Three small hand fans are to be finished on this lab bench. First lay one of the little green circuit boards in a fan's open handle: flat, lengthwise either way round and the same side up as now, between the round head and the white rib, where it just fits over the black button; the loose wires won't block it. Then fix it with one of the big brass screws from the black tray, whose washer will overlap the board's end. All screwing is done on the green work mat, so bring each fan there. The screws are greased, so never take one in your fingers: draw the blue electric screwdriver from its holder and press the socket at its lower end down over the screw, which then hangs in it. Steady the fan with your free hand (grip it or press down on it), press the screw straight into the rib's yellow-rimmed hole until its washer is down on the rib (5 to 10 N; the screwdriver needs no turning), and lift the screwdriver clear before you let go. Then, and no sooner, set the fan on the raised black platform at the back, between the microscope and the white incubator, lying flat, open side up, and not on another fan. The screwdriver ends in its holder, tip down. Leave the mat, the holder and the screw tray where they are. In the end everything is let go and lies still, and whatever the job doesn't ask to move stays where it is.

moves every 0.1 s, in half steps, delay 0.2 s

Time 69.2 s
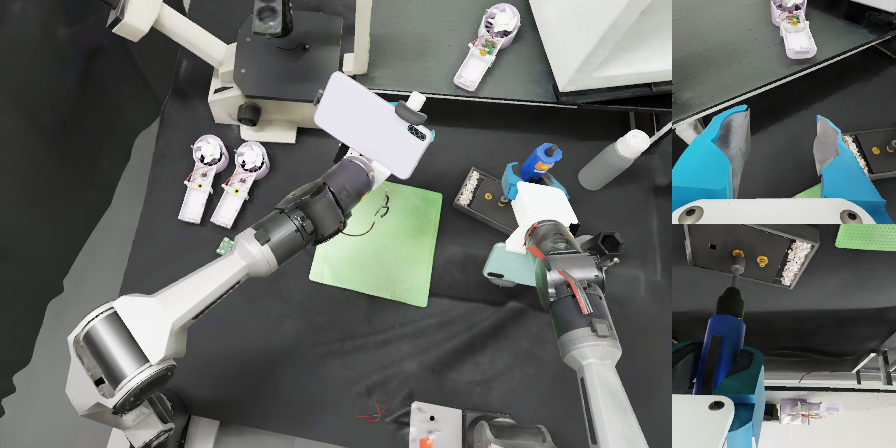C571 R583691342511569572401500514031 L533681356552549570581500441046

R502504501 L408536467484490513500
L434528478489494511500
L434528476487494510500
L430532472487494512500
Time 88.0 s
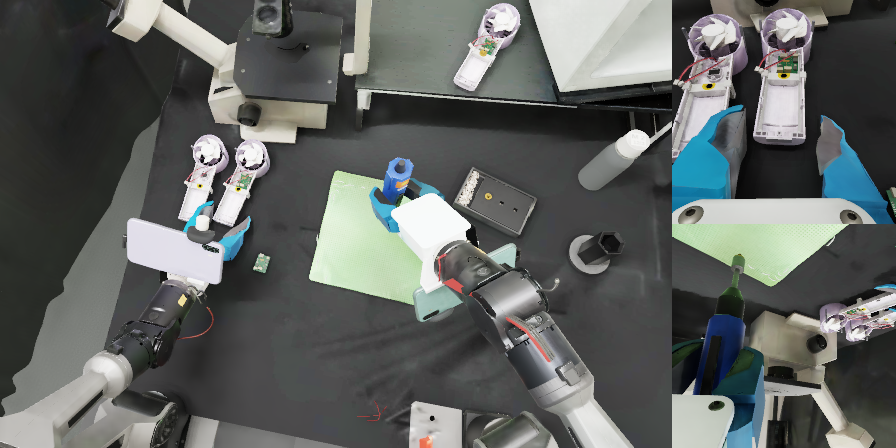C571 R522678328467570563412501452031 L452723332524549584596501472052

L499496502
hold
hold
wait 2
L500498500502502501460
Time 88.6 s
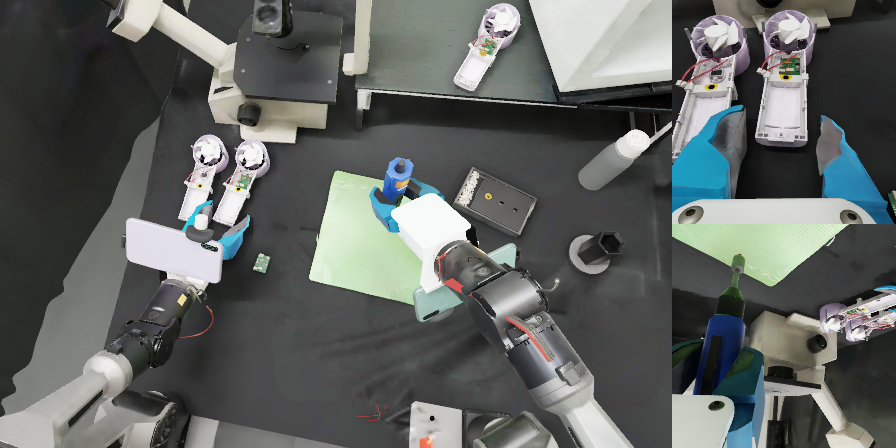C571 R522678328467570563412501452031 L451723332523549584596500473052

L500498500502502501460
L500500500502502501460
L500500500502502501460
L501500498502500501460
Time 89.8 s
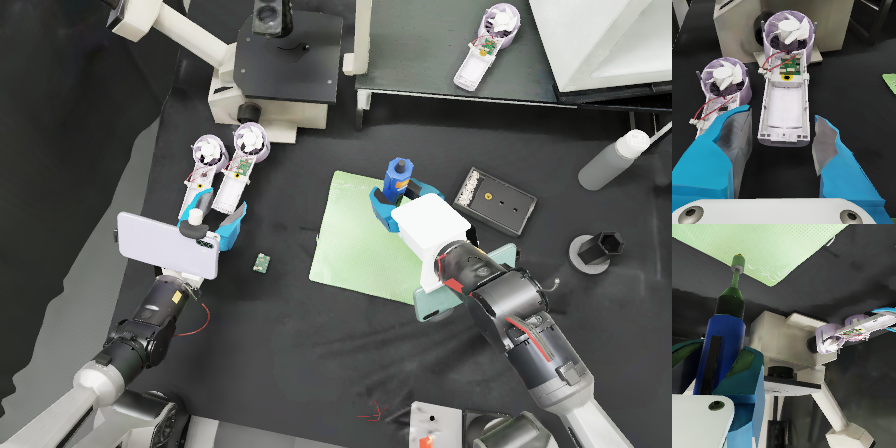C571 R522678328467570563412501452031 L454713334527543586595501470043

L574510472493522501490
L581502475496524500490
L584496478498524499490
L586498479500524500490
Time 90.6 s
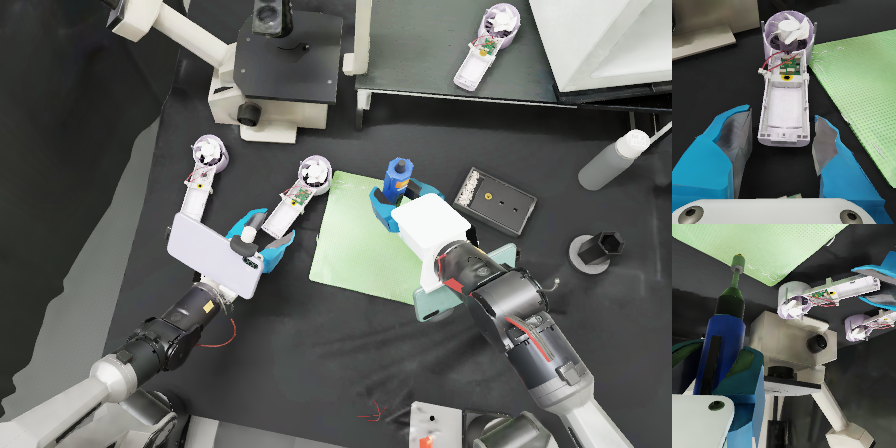C571 R522678328467570563412501452031 L479718324547550573584501446043

L586486485503522499490
L588486484503522497490
L591486483501522496490
L591486483503522497490
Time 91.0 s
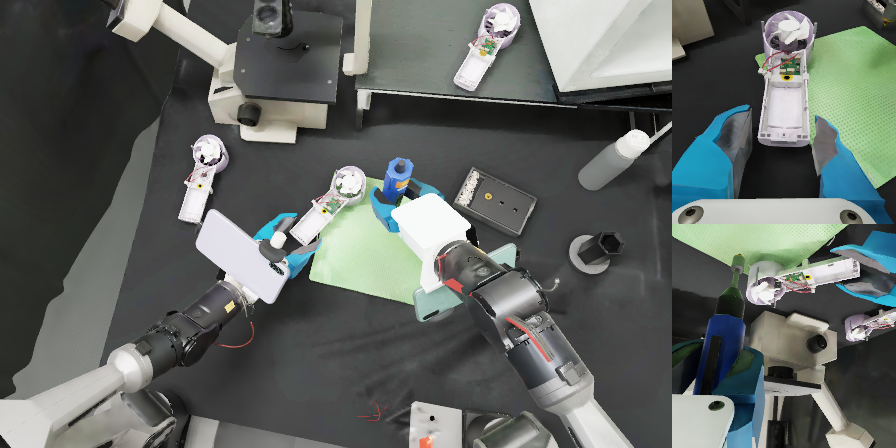C571 R522678328467570563412501452031 L492717321555550567577501436043

R500510494 L584486484503520499490
R500520489 L572488486503518499490
R501526487 L561490488503516499490
R502524486 L552494489501514498490
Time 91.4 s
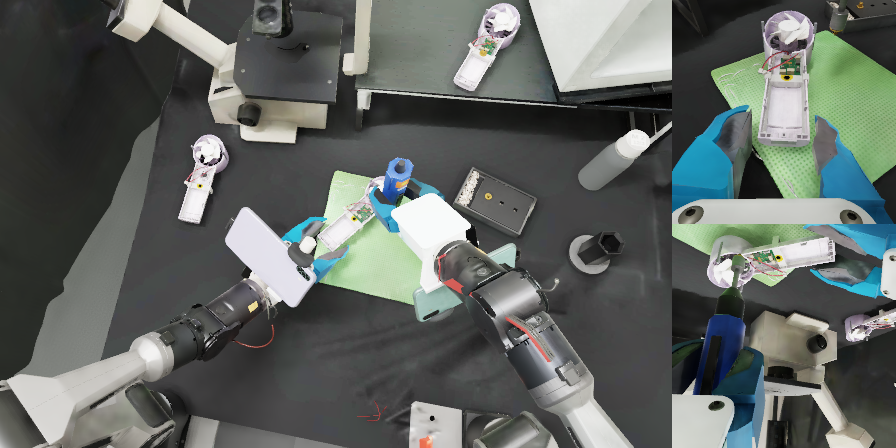C571 R522679328467570563412502452031 L505717319562549561569501428043

R501516487499500502490 L545494490501512498490
R502510490 L538490492501510498490
R501504492 L530488495503506497490
R501504496503504503490 L523494496
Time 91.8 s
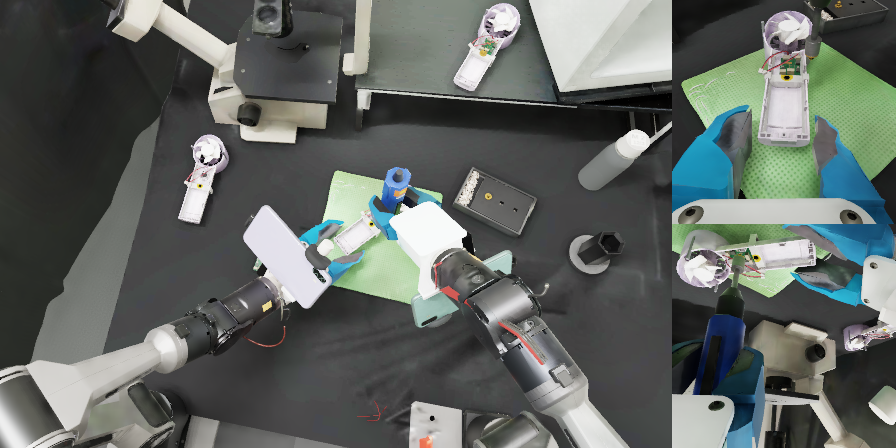C571 R522682326467571563412502452031 L510718317566550557565501424043

R503504499505506504490 L517500496503504499490
R504504501509508506490 L513504499
R506504502509508506490 L512508496501504498490
R506502502509508506490 L512508496
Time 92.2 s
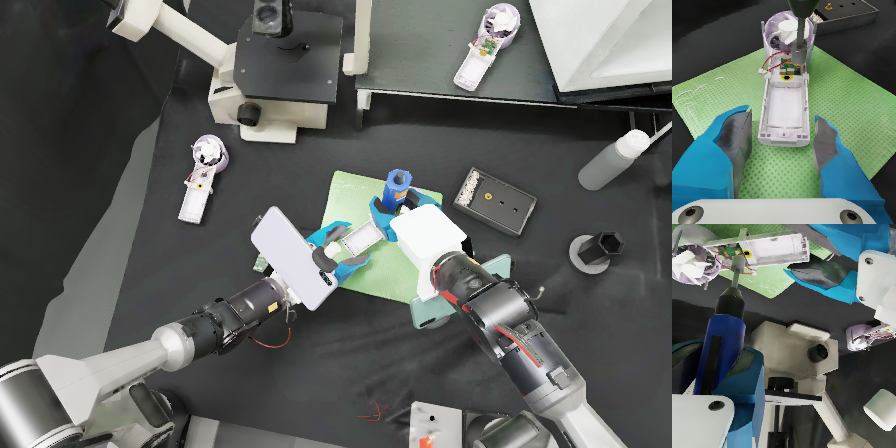C571 R522684326468569565411502454031 L513718316567549555563501423043

R504498501505506504490 L510504496
R503496499 L503502497
R501496496
R501498496
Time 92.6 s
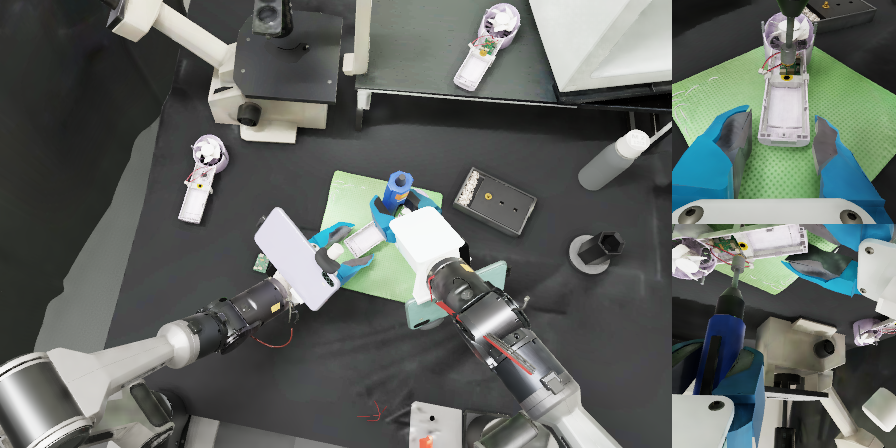C571 R523684327469567568410502457031 L514719316568549555562501422043

R501498496
hold
hold
hold
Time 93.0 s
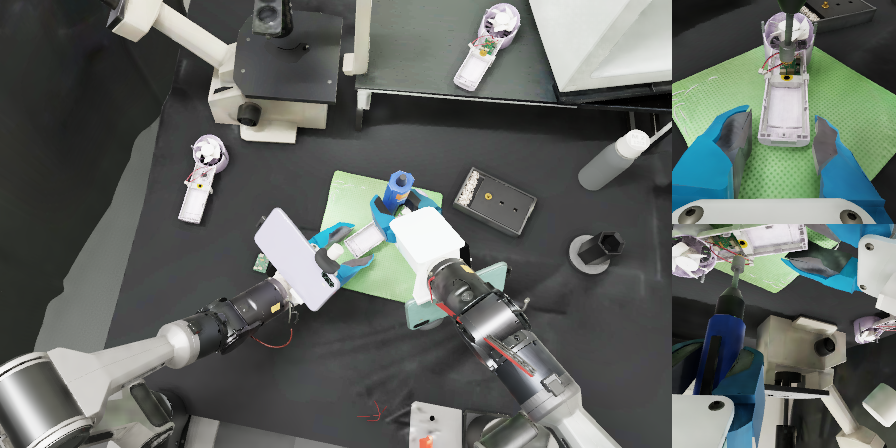C571 R523684327469566568410501457031 L514719316568549555562501422043

hold
hold
R499506502 L500504500
R497512503498498499490 L499508497
R497514503 L499508497
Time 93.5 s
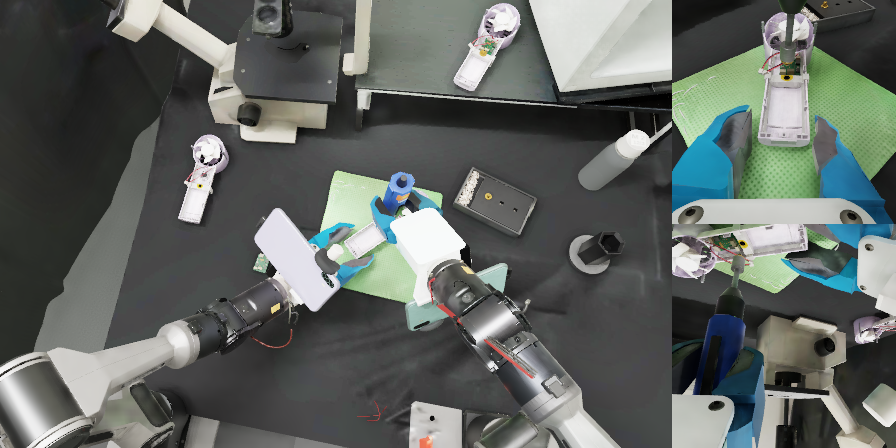C571 R523684327469566568410501457031 L514719316568549555562501422043

R499518504494500498490 L500510500
R499524504493500497490 L502512501
R499524504493500497490 L501510503
R501518503494500498490 L501506503
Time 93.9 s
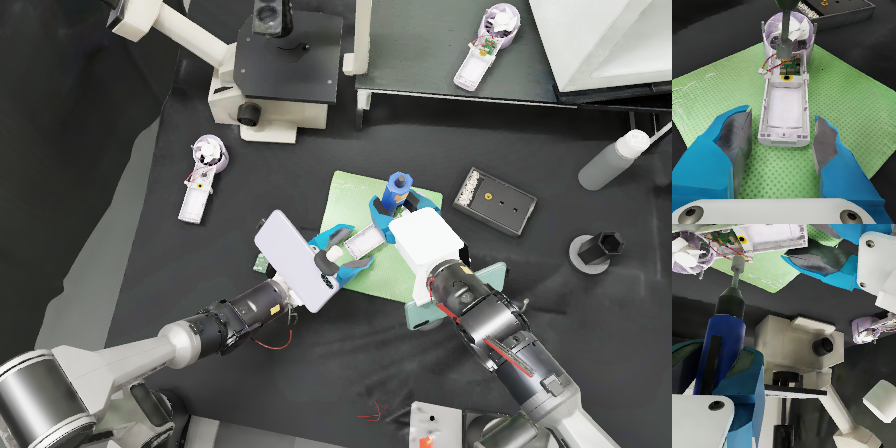C571 R522685327468567568410502456031 L514721316568548554562501422043

R501512503
R501508503 L499504502
R501508503 L499504502
R501508503
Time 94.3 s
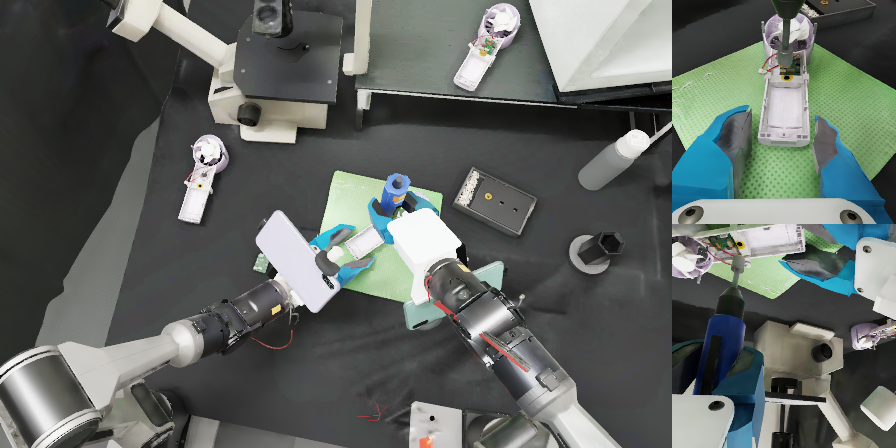C571 R522686327469567567410502456031 L515721316569548555562501421043

R501508503 L498504499
R501506503
hold
hold
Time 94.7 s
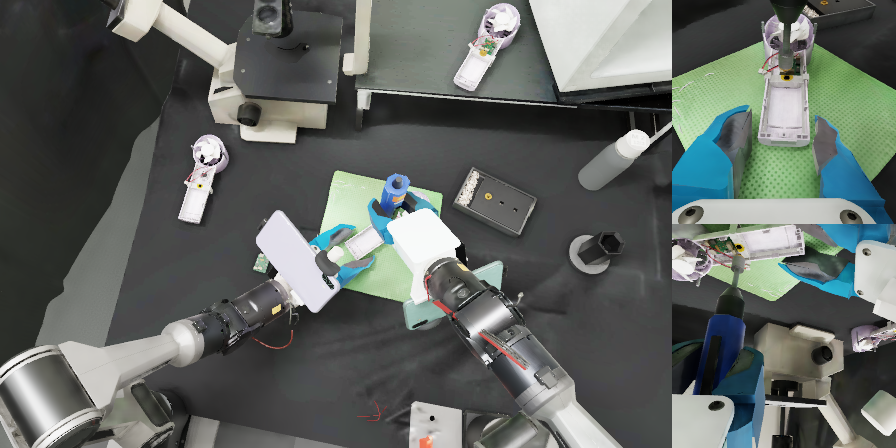C571 R522688327469568566410502456031 L515721316569548555562501421043

hold
hold
hold
hold
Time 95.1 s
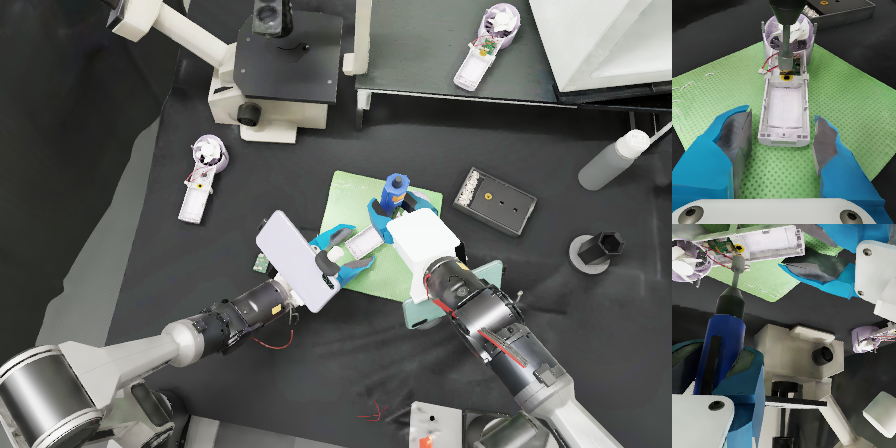C571 R522687327469568566410501456031 L515721316569548555562501421043

hold
R505506498
R509510495
R509510495
R503514497
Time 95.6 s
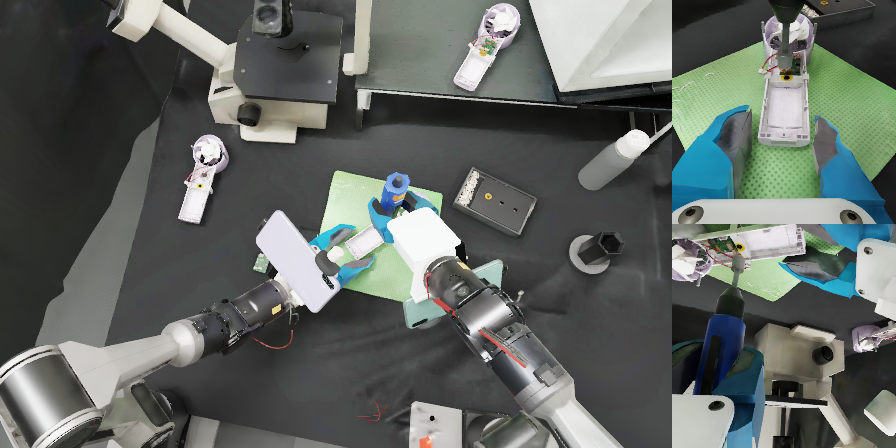C571 R522687327469568566410502456031 L515721316569548555562501421043

R497516501
R497510501
R497508501
R500508500
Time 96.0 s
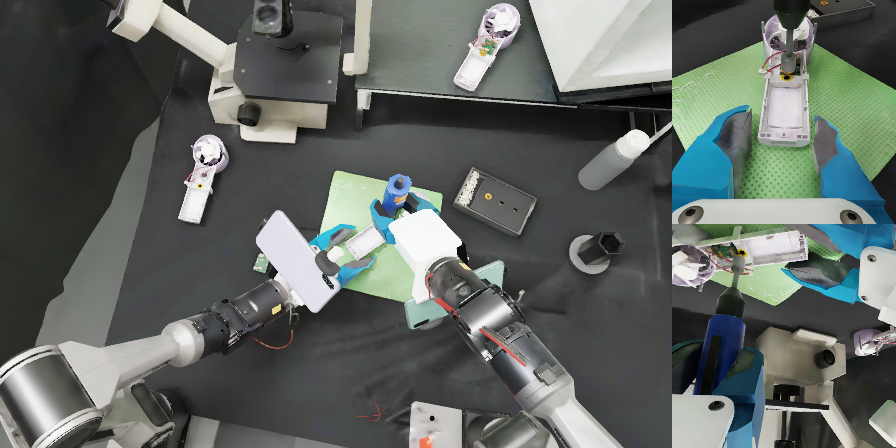C571 R523689327469569566410501456031 L515721316569548555562501421043

R500508500
R501508498
R501506498
R501506498
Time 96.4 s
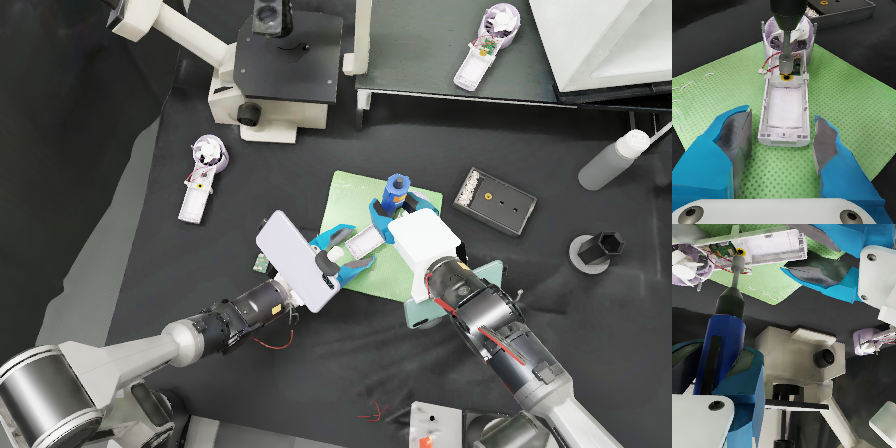C571 R522689327469568566410501456031 L515721316569548555562501421043

hold
hold
hold
hold
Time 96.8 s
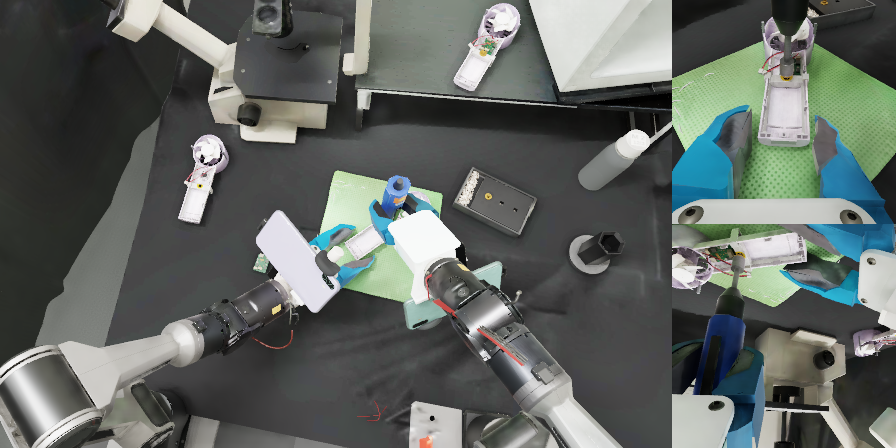C571 R523690327469568566410501457031 L515721316569548555562501421043

R500508500498500499490
R501516498497500497490
R499524497495500496490
R500530496493500495490
R500528496493500495490
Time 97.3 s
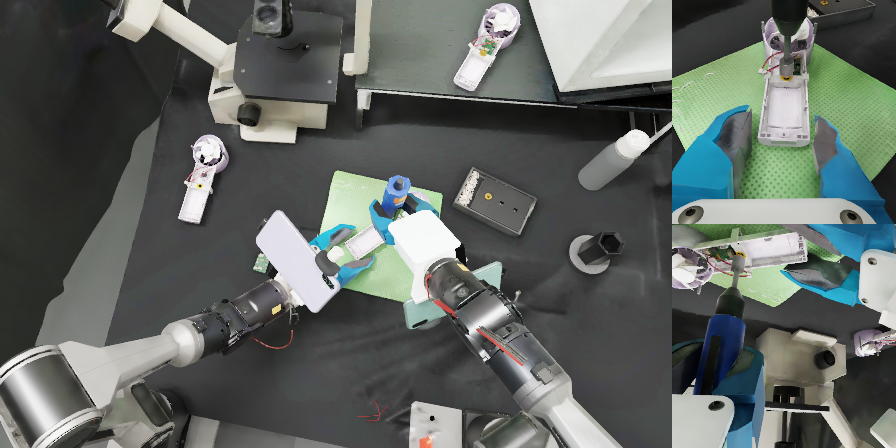C571 R523690327469568566410501457031 L515721316569548555562501422043

R502528494493500495490
R502528494493500495490
R502528494493500497490
R503528493493500497490
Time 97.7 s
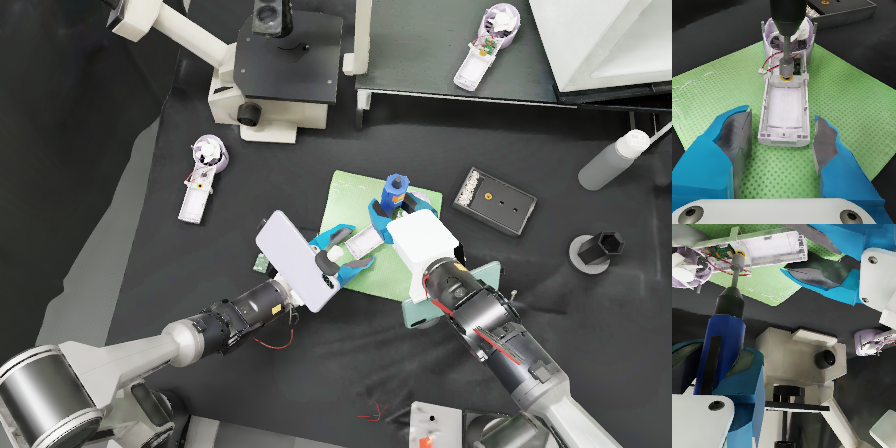C571 R522690328469568567410501457031 L515721316569548555562500422043

R503526493493500495490
R505520493493500497490
R501506496496500499490
R500492500500500500490
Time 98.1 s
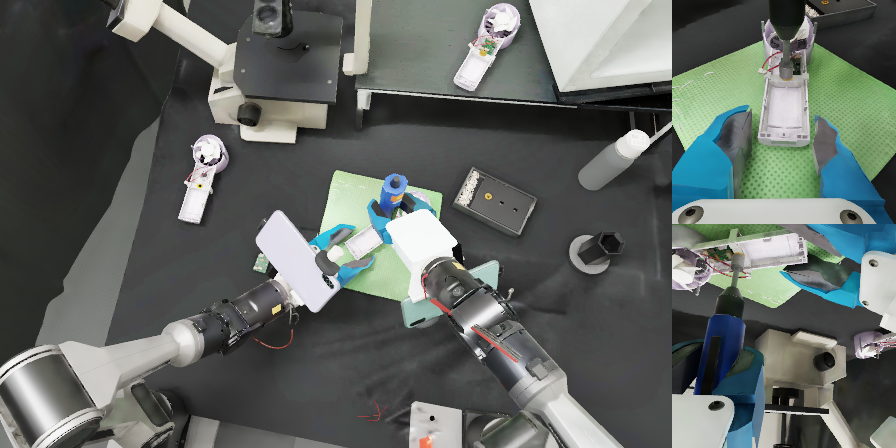C571 R522691328469569566410502456031 L515721316568548555562500422043

R500492500
R500494500
R500494500
R500494500
R500494500
R500494500
R500494500
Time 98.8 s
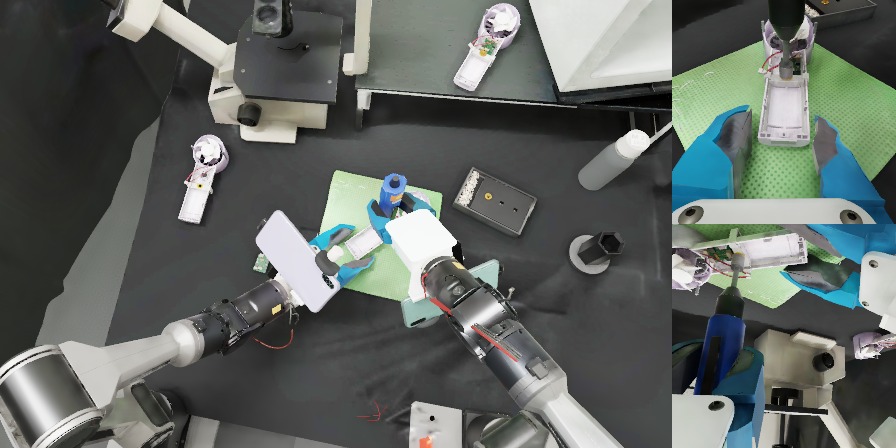C571 R522691328469569566410502456031 L515721316568548555562500422043

R500494500
R500494500
R500496500
R500496500
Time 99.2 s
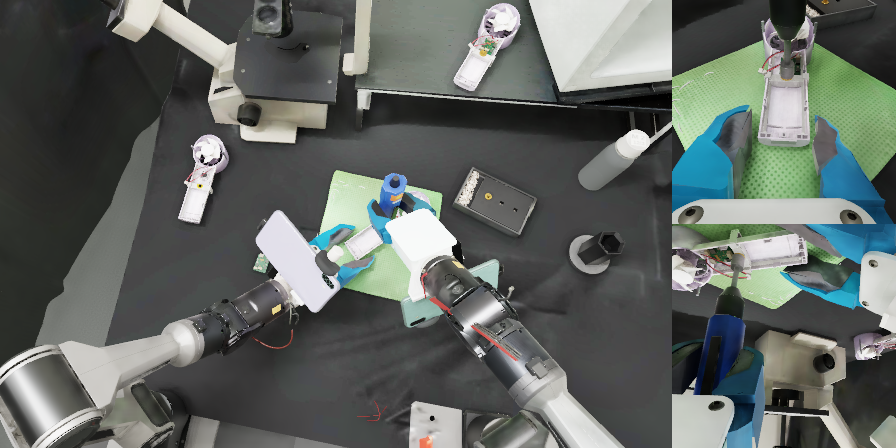C571 R522691328470569565410502456031 L515721316568548555562500422043

R500496500
R500496500
R500496500
R500496500
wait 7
R499492502
R499486504504500501490
R499480504505500504490
R497474503507500505490
R499466502509500506490
R500460500510500506490
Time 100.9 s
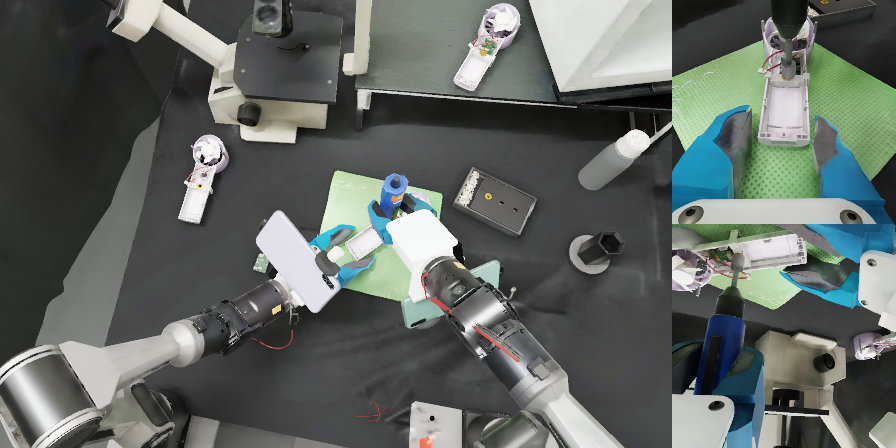C571 R522690327470569565410501457031 L515721316569548554562501421043

R499470502509500504490
R497482503506500502490
R497492503
R497492503
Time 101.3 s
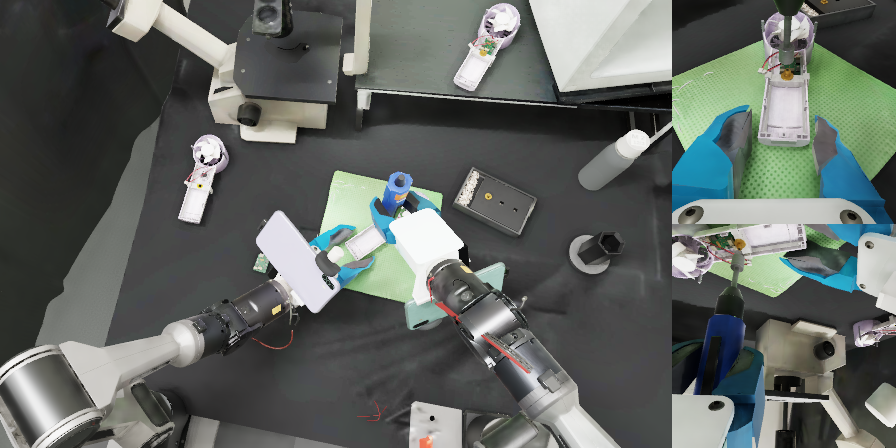C571 R523686327468566568410500457031 L515721316569548554562501421043

R496492505
R496492505
R496492505
R497492503
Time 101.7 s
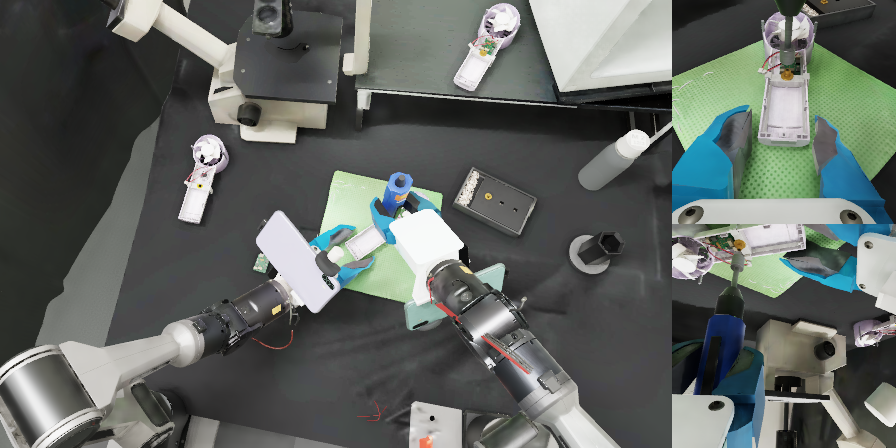C571 R523686327469566568410501457031 L515721316569548554562501421043

R497492503
R497494503
R497494503
R497496503
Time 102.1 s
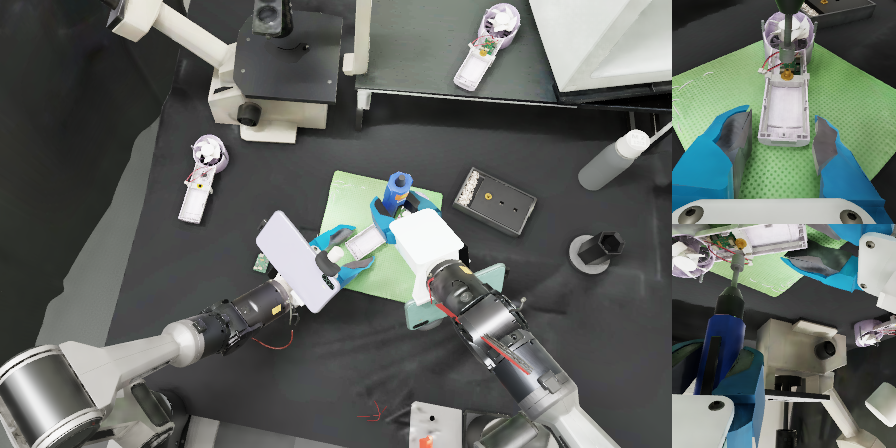C571 R523686327469566568410501457031 L515721316569548554562501421043

hold
hold
hold
hold
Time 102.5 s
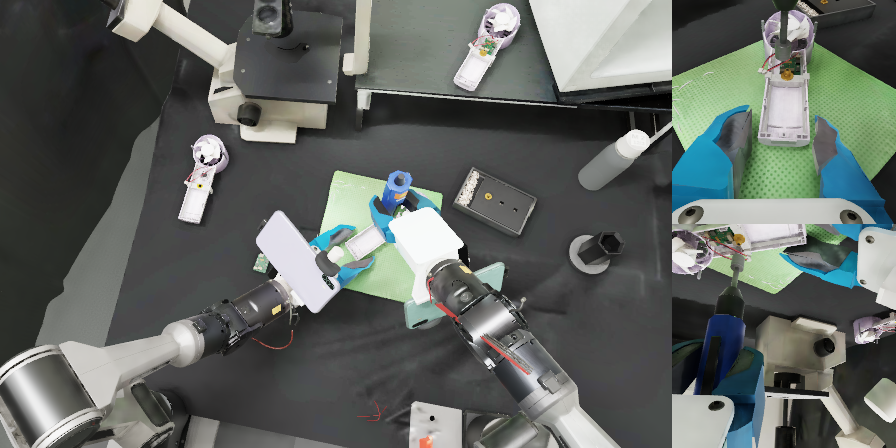C571 R522685328468565569410501457031 L515721316569548554562501421043

R515478484502500501490
R527456470506502502490
R530458469
R554490474496512500490
R574514478489518496490
R588526479485522494490
